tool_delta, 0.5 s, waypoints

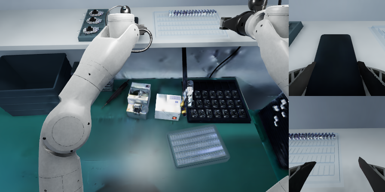R 333 376 614, -1 47 88, 100 0 1, 81. L -73 440 672, 0 52 85, 100 0 1, 75. Camera 995, -1 82 58, 100 2 0

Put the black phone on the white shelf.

R501500500499500501501 L500500500500500500507
